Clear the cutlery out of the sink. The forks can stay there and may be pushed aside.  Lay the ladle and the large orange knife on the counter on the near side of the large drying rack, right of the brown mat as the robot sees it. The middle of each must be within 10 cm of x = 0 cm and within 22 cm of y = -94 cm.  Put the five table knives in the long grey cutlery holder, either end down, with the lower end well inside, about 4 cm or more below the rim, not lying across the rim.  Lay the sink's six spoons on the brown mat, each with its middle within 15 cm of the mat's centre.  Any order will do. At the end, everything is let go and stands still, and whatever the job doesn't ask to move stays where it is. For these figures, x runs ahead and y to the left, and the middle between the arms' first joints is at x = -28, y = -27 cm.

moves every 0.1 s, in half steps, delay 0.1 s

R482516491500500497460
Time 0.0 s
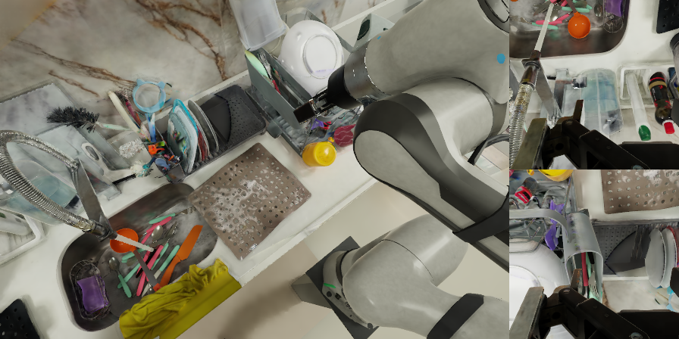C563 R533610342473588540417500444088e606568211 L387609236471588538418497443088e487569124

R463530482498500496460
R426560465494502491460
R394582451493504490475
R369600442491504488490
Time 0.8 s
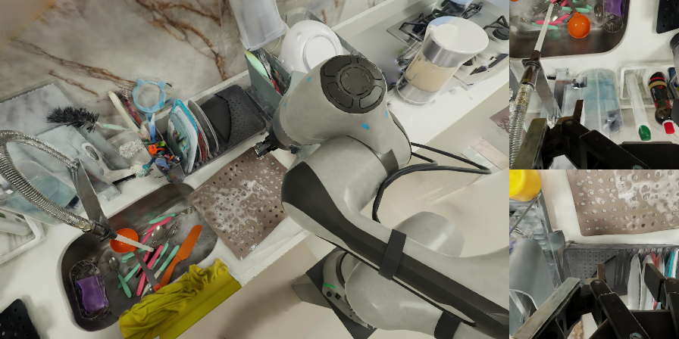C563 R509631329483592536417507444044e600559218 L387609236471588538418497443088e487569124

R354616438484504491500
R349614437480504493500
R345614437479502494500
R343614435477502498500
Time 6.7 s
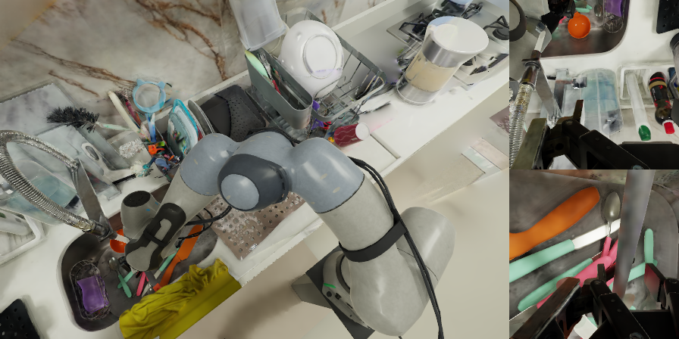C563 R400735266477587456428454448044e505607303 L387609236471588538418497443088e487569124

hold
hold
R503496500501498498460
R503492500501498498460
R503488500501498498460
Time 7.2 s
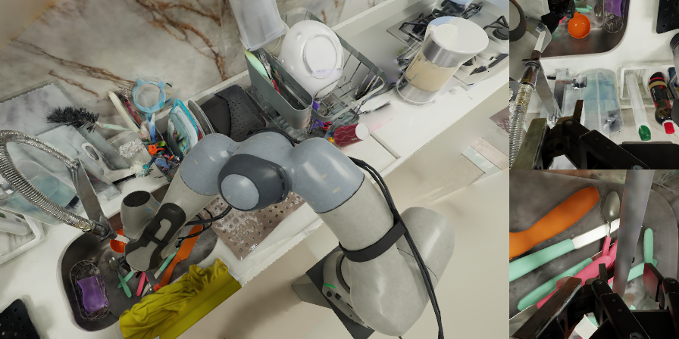C563 R400735266477587456428454448034e505607303 L387609236471588538418497443088e487569124

R503484500501498498474
R504484501501500498484
R504484501501500498484
R504484501501500498484
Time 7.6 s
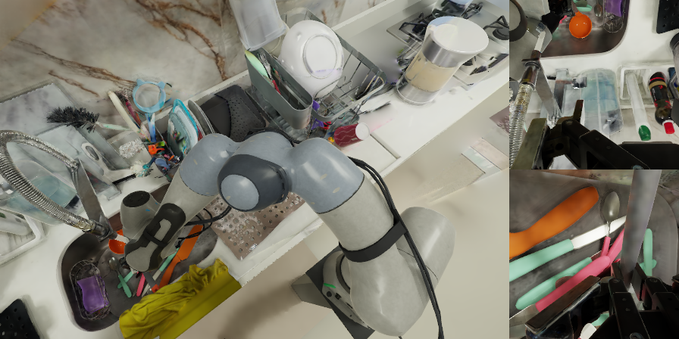C563 R400735266477587456428454448016e505607303 L387609236471588538418497443088e487569124

R504484501
R504484501
R504484501
R504486501
R506490502
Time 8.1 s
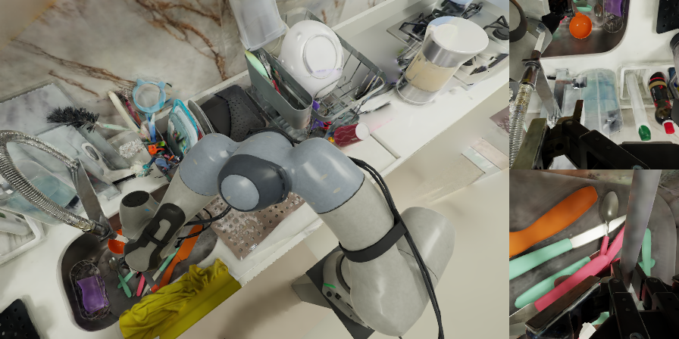C563 R400734266477587456428455447016e505606303 L387609236471588538418497443088e487569124

R506494502
R507498500
R507500500
R507504500
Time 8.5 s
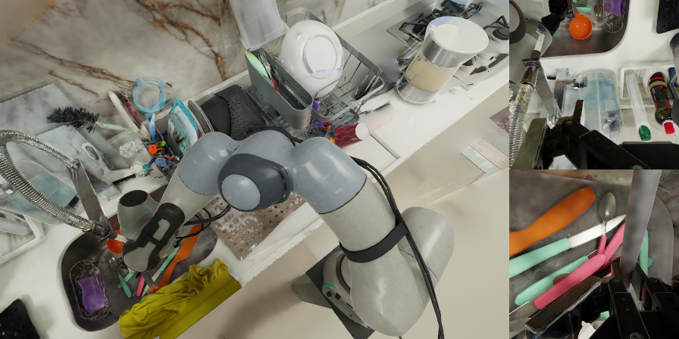C563 R400733266477587457428455447016e505605303 L387609236471588538418497443088e487569124

R506504502
R505504504
R503502502
hold
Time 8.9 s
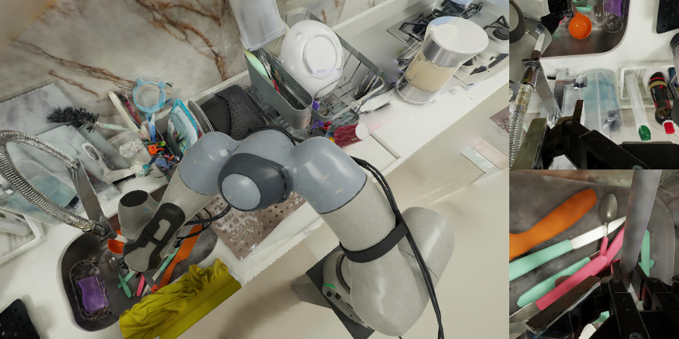C563 R401733266478587457428455447016e505605303 L387609236471588538418497443088e487569124

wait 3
R499480502493502500490
R499462504484506498490
R504442508478510499490
R510430510473512500490
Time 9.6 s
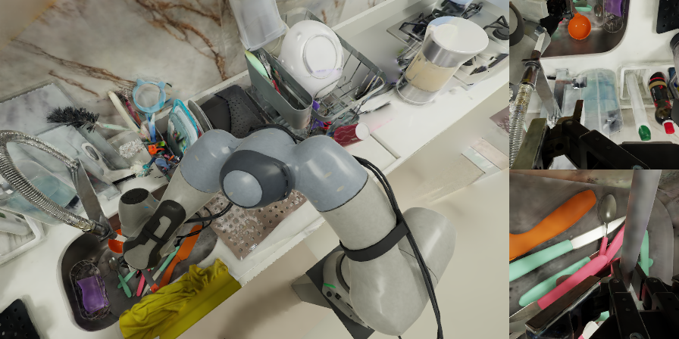C563 R401731267478586455427454449016e507604305 L387609236471588538418497443088e487569124

R519426512476514502490
R524428511481512506490
R534432508491510506490
R541436506498510506490
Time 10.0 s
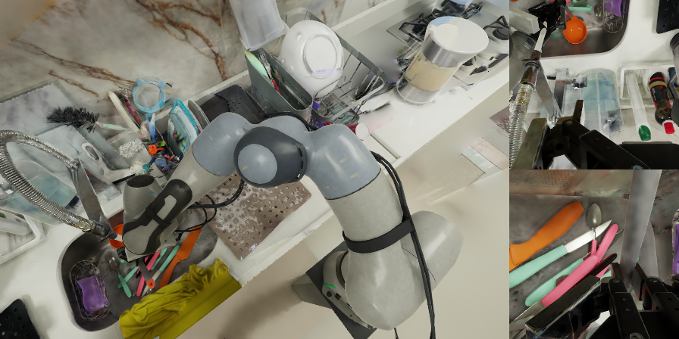C563 R403722269474581448424450459016e513600311 L387609236471588538418497443088e487569124

R546440499505510504490
R551442496510510500490
R554442495515512496490
R554440498516514495490
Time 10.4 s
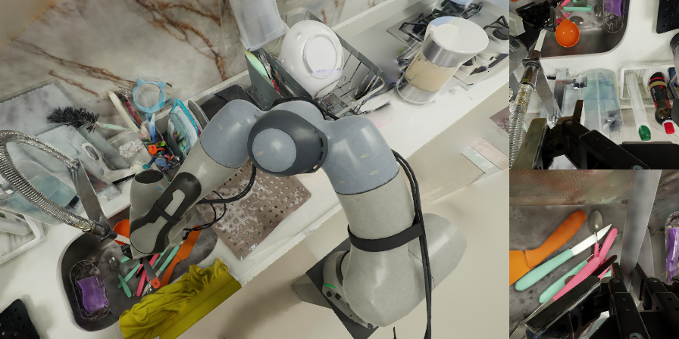C563 R410714270472582451423450460016e518590312 L387609236471588538418497443088e487569124

R566432502523516492490
R577426507530518490490
R597412510542522487490
R613398509552524484490
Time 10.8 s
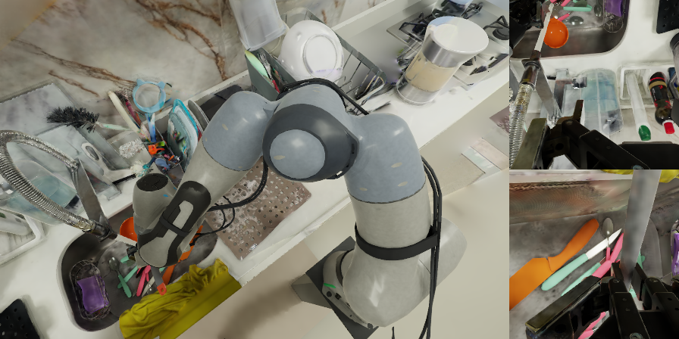C563 R420707269474588461418458460016e524575303 L387609236471588538418497443088e487569124

R634380511556530479490
R649364514557536477490
R665358523549542474490
R673362532543546472490
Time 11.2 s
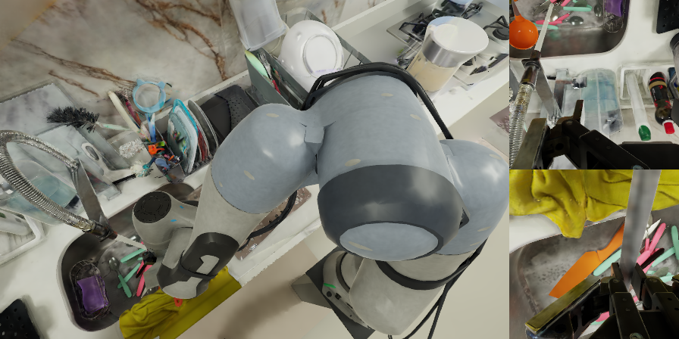C563 R441695270484598486408480465016e535554278 L387609236471588538418497443088e487569124

R676372542534552471490
R675384546527556470490
R669396544519562472490
R666402539512564471490
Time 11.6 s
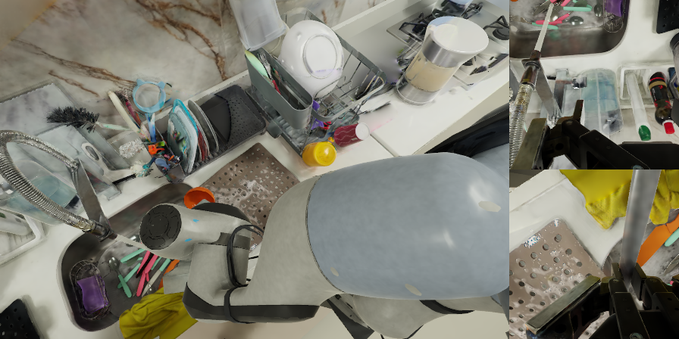C563 R471679277505600507401505490016e560543255 L387609236471588538418497443088e487569124

R660412540509564474490
R658418543507562478490
R656430552507558480490
R654438558508554483490
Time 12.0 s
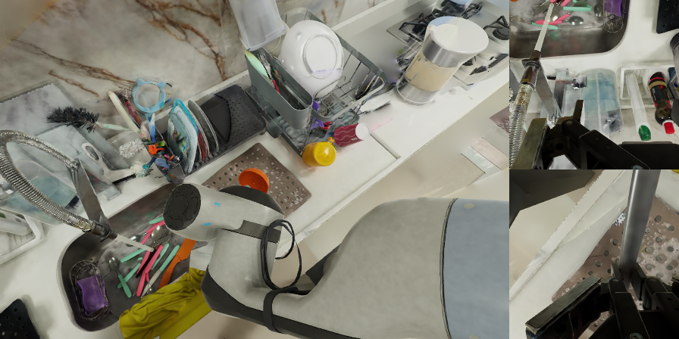C563 R501669286527596509406524525016e578544241 L387609236471588538418497443088e487569124

R654448565508546486490
R654454575508542489490
R653460587510536490490
R652466594509532492490
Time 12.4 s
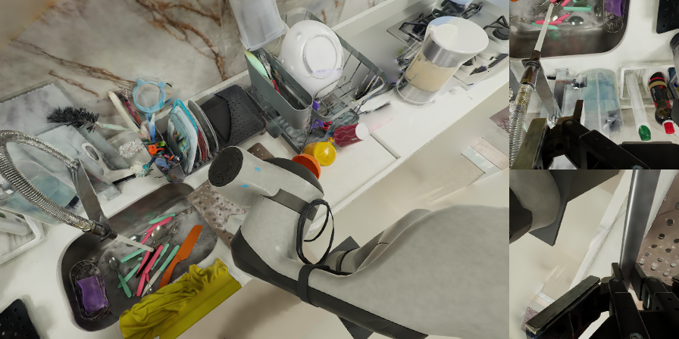C563 R529664296541591502421534550016e586548231 L387609236471588538418497443088e487569124

R649474599508526493490
R648478603504522495490
R647484607502516497490
R644490615503514500490
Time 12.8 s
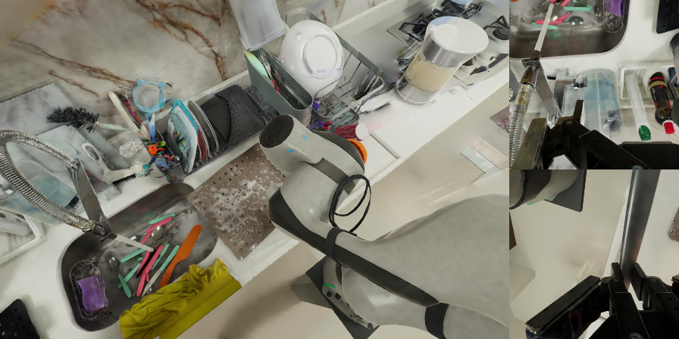C563 R556663309548588497435538566016e585551224 L387609236471588538418497443088e487569124

R634498618503508502490
R626504619505506504490
R617512620
R613520622502500504490
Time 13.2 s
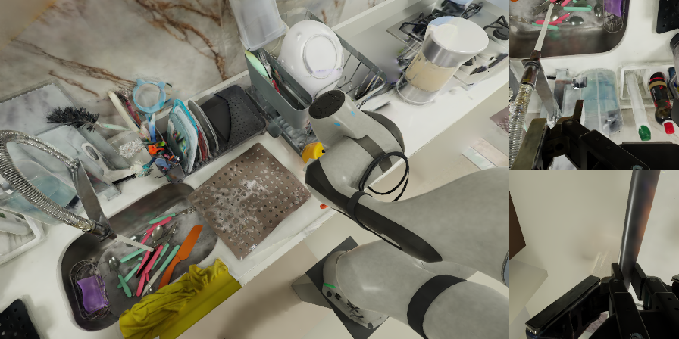C563 R580664323549587496442536573016e578550225 L387609236471588538418497443088e487569124

R611524628501496506490
R613526637502494507490
R615530643504492508490
R620536647504490508490
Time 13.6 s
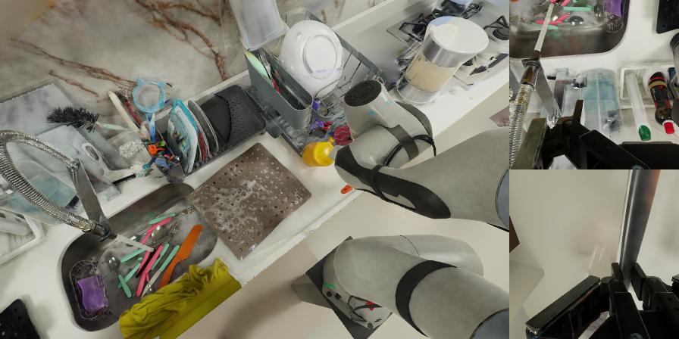C563 R598668336547588499443531576016e573545237 L387609236471588538418497443088e487569124

R623542649506486509490
R627546650507484510490
R631552653508482509490
R635556651510482507490
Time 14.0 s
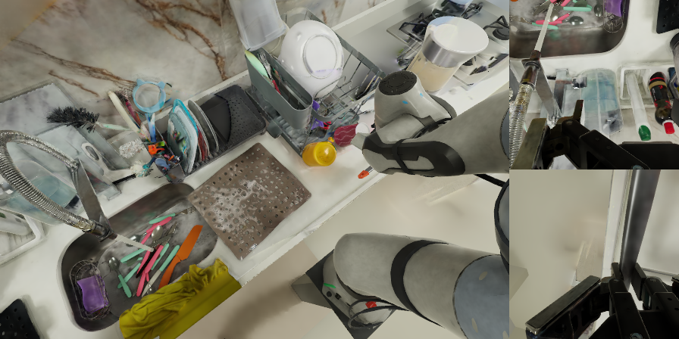C563 R615674351541591505439524575016e575542258 L387609236471588538418497443088e487569124

R630560647509480504490
R626562642509480504490
R608568626509482502490
R593574612509482502490
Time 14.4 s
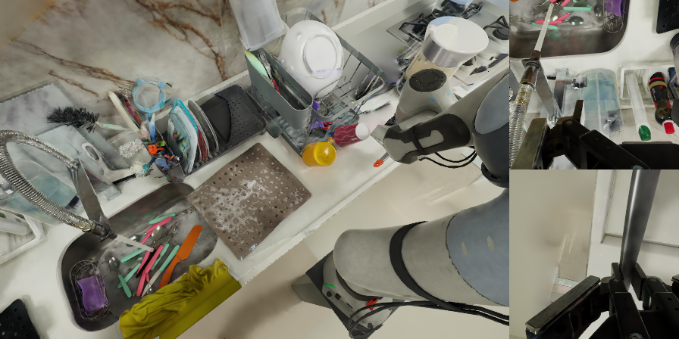C563 R632683366536592513433516573016e581545279 L387609236471588538418497443088e487569124

R566576592506486499490
R547576575504488498490
R533562560502488497490
R523550552502490497490
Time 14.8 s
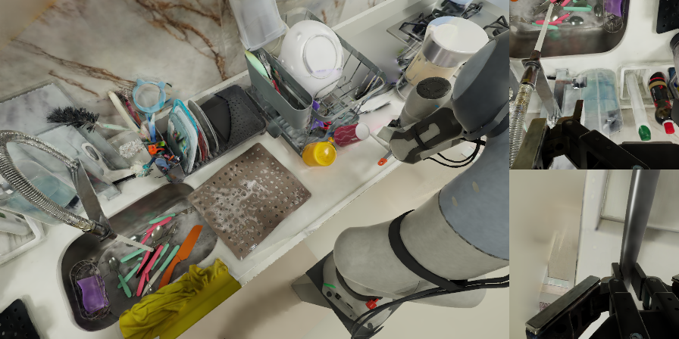C563 R639694373533593516430513571016e587551294 L387609236471588538418497443088e487569124

R520538547504492495490
R518530546504494495490
R516518545505494494490
R515510544505494494490
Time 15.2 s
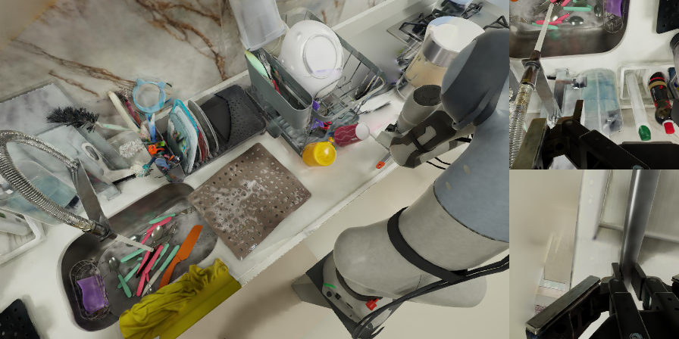C563 R640700374532593516429512570016e588555300 L387609236471588538418497443088e487569124

R514504545505494494490
R513500542504494495490
R513498542504494495490
R513500542504494495490
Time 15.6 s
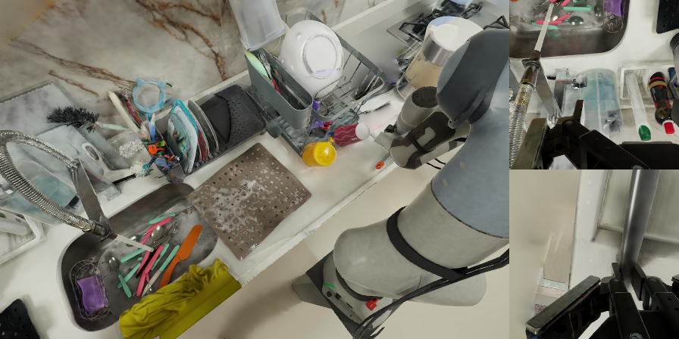C563 R641701374532593517429512570016e588556302 L387609236471588538418497443088e487569124

R512502537502494494490
R508504526501496496490
R505504514
R502502504
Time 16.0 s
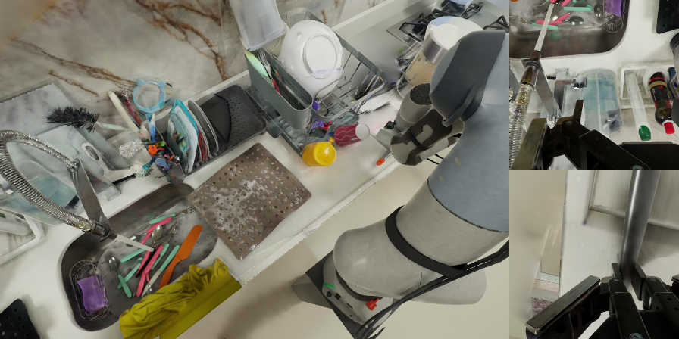C563 R642701379534592519428513568016e588557304 L387609236471588538418497443088e487569124

hold
R501496496
R499494494
R498494496
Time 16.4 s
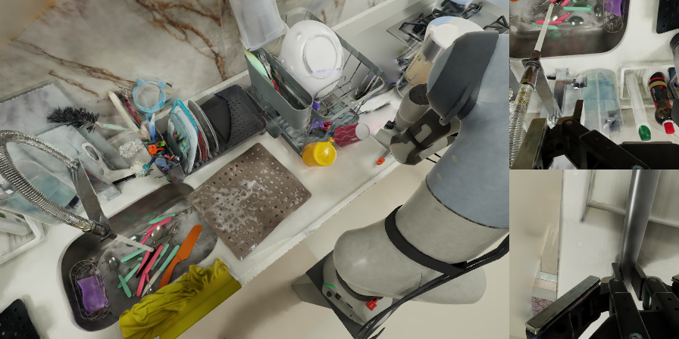C563 R642702380534592519428513568016e588558306 L387609236471588538418497443088e487569124

R496494495
R496494495
R496494495
R496494495
R496494495
R496494495500500500514
R496496495500500500513
R496496495500500500513
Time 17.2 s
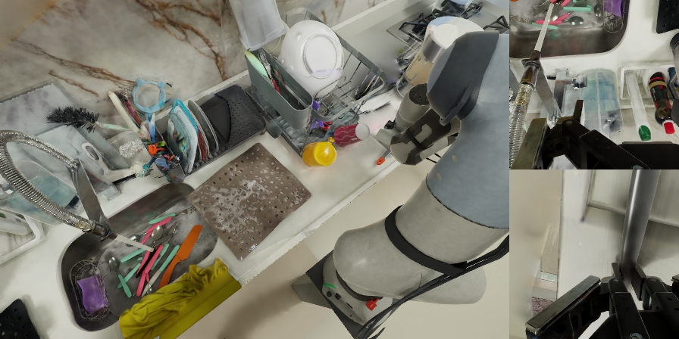C563 R642702380535592519428513568020e588558306 L387609236471588538418497443088e487569124

R498498496
R498500496
R498502496
R500504497
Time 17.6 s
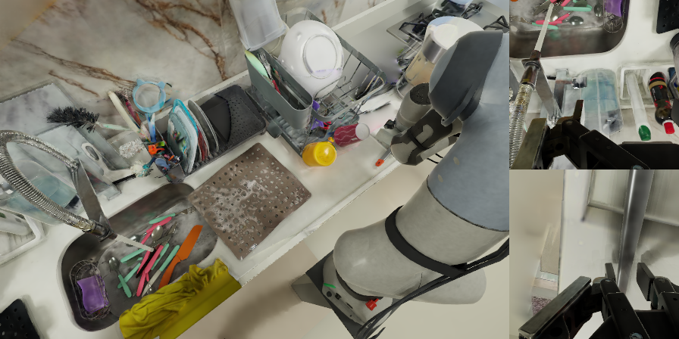C563 R642701379534592519428513568029e588558305 L387609236471588538418497443088e487569124

hold
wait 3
R497482500
R494464498
R484434491
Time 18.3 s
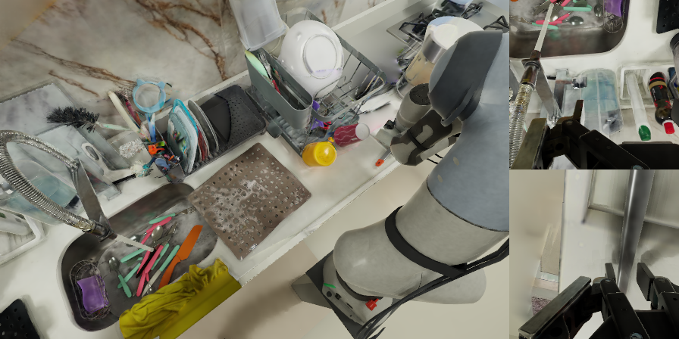C563 R642700379534592519428513568029e587557304 L387609236471588538418497443088e487569124

R473410482
R442408454492500504500
R415412427488502509500
R384426398483504510500
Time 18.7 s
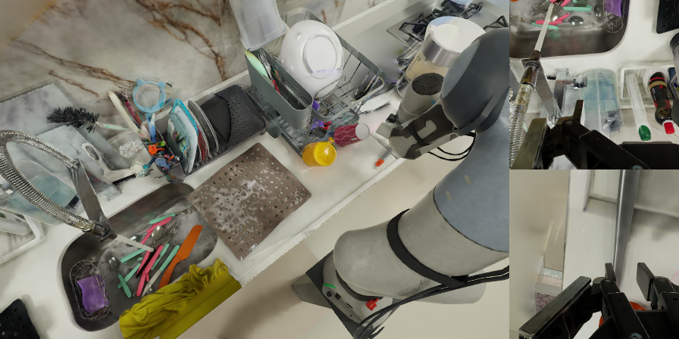C563 R638690378536592518429514569029e585551294 L387609236471588538418497443088e487569124

R365434379480504513500
R353440373480504513500
R346444372480502513500
R344450378482502514500
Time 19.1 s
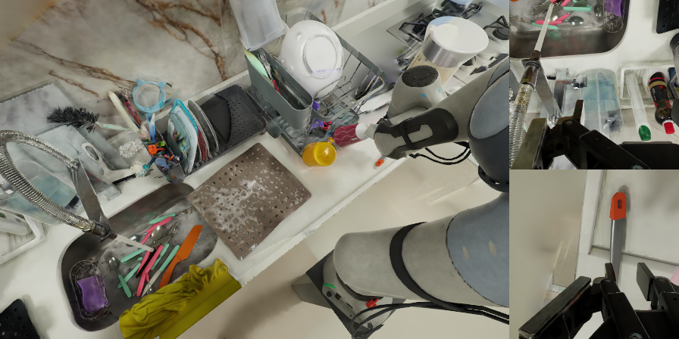C563 R620682362533594508431518570029e579544274 L387609236471588538418497443088e487569124

R343454383482502514500
R351460396484502515500
R355466407486502515500
R359472417488502516500
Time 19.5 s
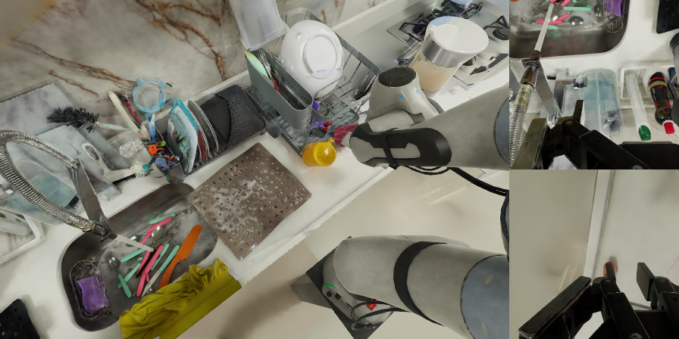C563 R598676345528596498431521569029e576542254 L387609236471588538418497443088e487569124

R360478423491504516500
R359480427491506516500
R357484431492506517500
R355486434492506517500
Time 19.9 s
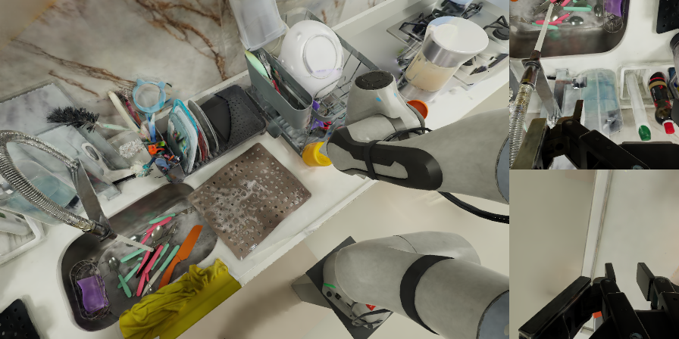C563 R577675334521597491431521569029e577544242 L387609236471588538418497443088e487569124

R353488435494506515500
R352490437494506515500
R349492437494506515500
R343496440492506517500
